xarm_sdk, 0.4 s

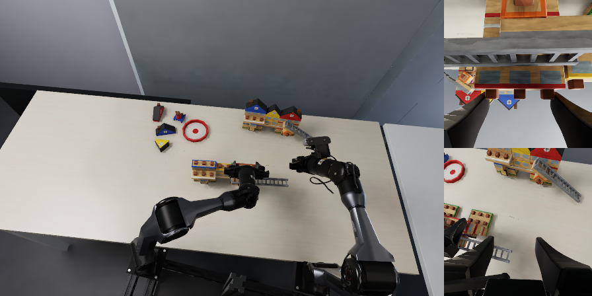R 346 -218 247, 57 25 -78, 24 -96 -14, 55. L 353 -24 158, 82 3 -57, -4 100 0, 77. Camera -120 43 1056, 51 3 -86, 10 -99 3
right.set_servo_cartesian([345.7, -218.1, 247.0, -170.0, -37.3, 7.9])
right.set_gripper_position(484)
left.set_servo_cartesian([353.1, -24.1, 157.7, 179.9, 55.2, -178.0])
left.set_gripper_position(673)

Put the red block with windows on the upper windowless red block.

right.set_servo_cartesian([345.7, -218.1, 246.9, -170.0, -37.3, 7.9])
left.set_servo_cartesian([354.1, -22.5, 155.6, 180.9, 54.7, -176.7])
left.set_gripper_position(576)
